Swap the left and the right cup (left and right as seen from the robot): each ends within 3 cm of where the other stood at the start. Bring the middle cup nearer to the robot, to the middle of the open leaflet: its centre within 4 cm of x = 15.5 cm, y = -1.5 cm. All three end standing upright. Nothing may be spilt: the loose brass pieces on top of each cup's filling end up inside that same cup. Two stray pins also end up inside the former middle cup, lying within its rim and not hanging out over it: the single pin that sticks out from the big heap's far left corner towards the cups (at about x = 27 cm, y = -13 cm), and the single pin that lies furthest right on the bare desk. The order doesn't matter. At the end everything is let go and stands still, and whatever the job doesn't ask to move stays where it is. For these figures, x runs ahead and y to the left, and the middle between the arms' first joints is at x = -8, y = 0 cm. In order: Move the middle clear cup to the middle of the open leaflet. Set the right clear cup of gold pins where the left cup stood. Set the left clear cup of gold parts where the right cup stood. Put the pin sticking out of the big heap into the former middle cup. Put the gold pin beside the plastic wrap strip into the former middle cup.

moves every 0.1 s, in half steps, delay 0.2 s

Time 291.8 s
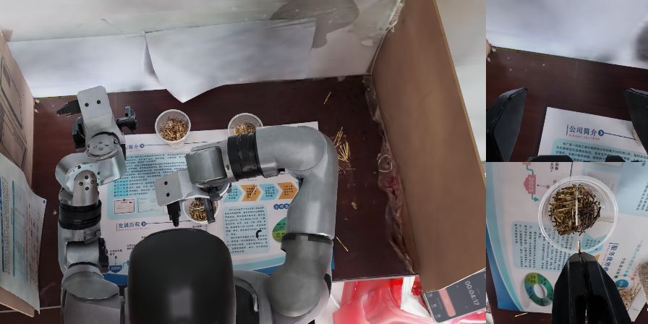C571 R489775325502600499478501598001e523710322 L440769363483565574598500522075e437757296

R494496498
R494496498
R494496498
R494496498
R494498498
R496498500
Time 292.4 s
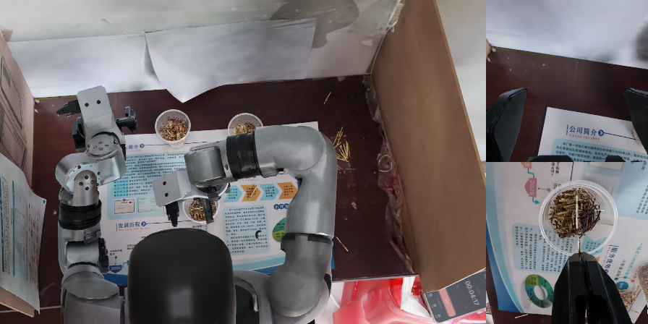C571 R489775324501600499478501598001e522710322 L440769363483565574598500522075e437757296

hold
hold
hold
hold
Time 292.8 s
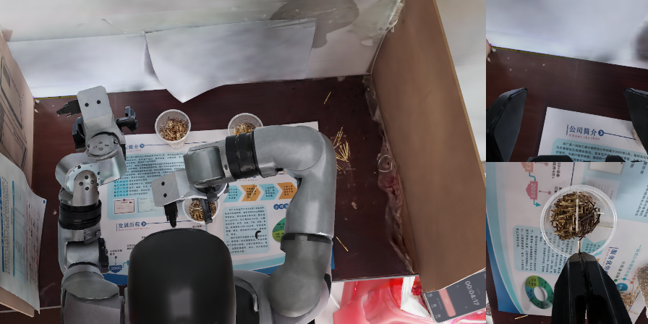C571 R488775324500600499477501597001e521711322 L440769363483565574598500522075e437757296

R482510497
R463520491
R469534491
R488544497
R500532502500502500515
R500518502502500500515
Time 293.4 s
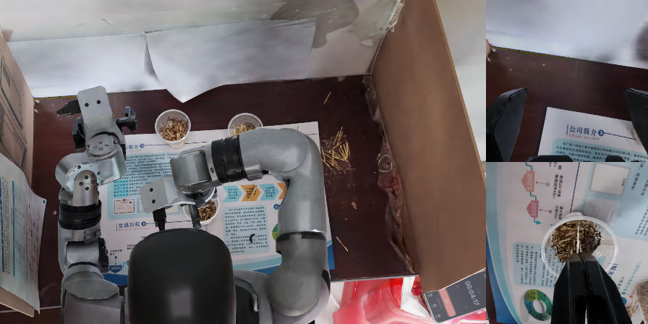C571 R483779323500600498477502597001e517713323 L440769363483565574598500522075e437757296

R502504502502500500509
R502504498e498494500
R502504498e496492500
R502504496
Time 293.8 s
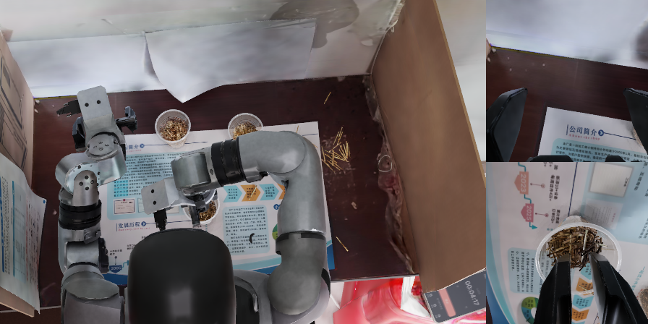C571 R483781323500600500477500597015e517716323 L440769363483565574598500522075e437757296

hold
hold
R500472500
R500444500
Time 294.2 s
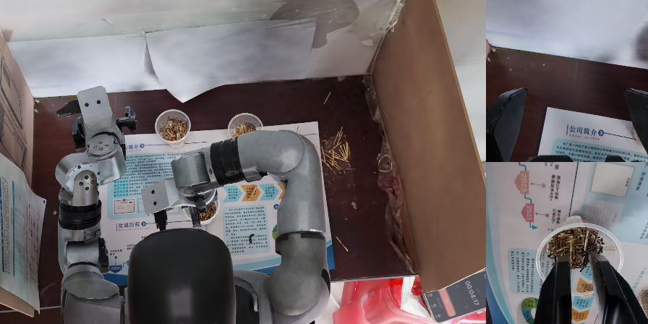C571 R483782323500600499477501597015e517713322 L440769363483565574598500522075e437757296

R516412499500500500540
R531398494498498500540
R541410493498498500531
R539430491496498500512
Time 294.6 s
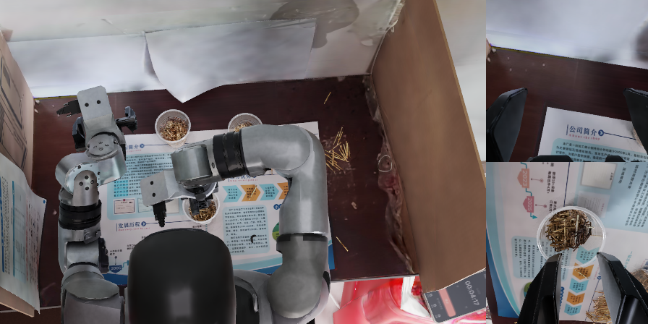C571 R485771325500600501479499598038e519707322 L440769363483565574598500522075e437757296

R523466492e523460484
R508486497e507476491
R500500496
R502502496
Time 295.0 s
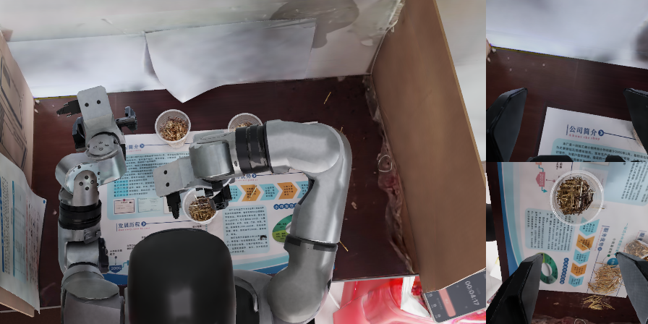C571 R491760324500600500478500598059e525697319 L440769363483565574598500522075e437757296

hold
hold
hold
hold
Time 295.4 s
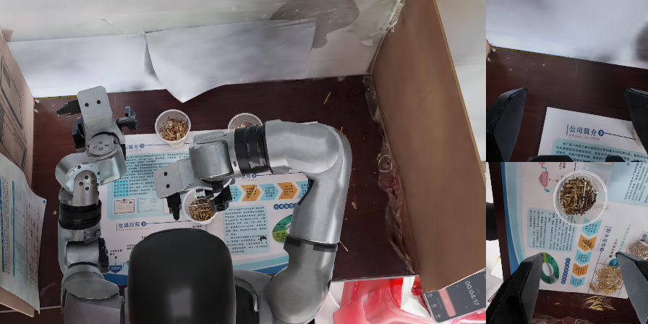C571 R491760323500600499478501597059e525697319 L440769363483565574598500522075e437757296

hold
hold
hold
hold
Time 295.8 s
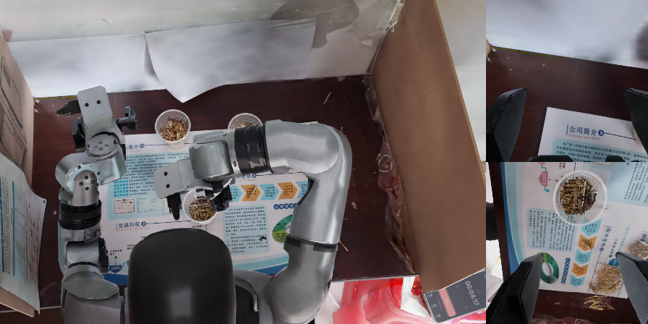C571 R491760323500600499478501598059e525696319 L440769363483565574598500522075e437757296

hold
hold
hold
hold
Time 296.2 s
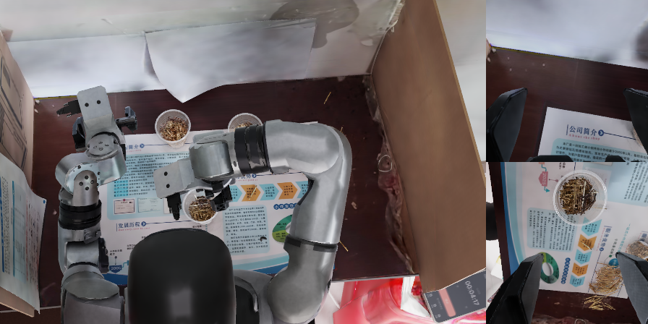C571 R491760323500600499478501598059e525696319 L440769363483565574598500522075e437757296

hold
hold
hold
hold
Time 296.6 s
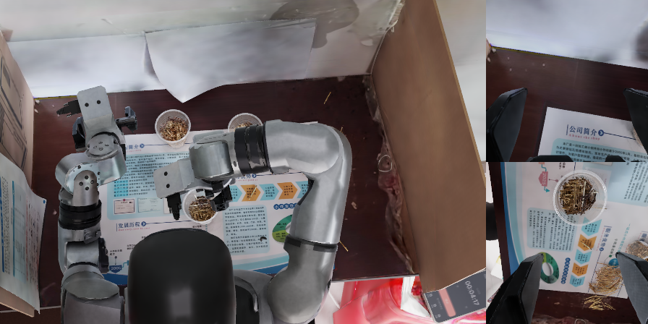C571 R491760323500600499478501598059e525696319 L440769363483565574598500522075e437757296

done
